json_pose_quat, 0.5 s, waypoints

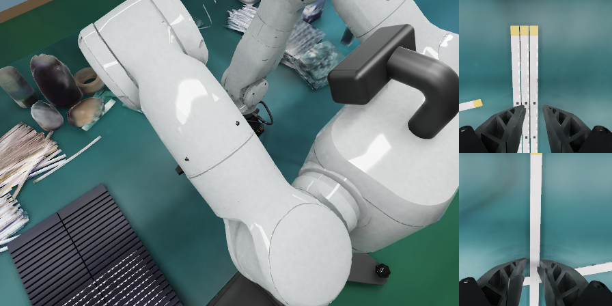R 340 -85 14, 1 0 -100, -1 100 0, 18. L 330 90 38, 0 0 -100, 0 100 0, 18. Camera -9 310 798, 36 -36 -86, -71 -71 0
{"right": {"position": [0.340, -0.085, 0.014], "rotation": [0.007, -0.005, 1.000, 0.000], "gripper": 0.018}, "left": {"position": [0.330, 0.090, 0.038], "rotation": [0.001, 0.002, 1.000, 0.002], "gripper": 0.018}}

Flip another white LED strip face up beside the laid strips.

{"right": {"position": [0.341, -0.084, 0.012], "rotation": [0.007, -0.009, 1.000, 0.000], "gripper": 0.000}, "left": {"rotation": [0.001, 0.003, 1.000, 0.003]}}
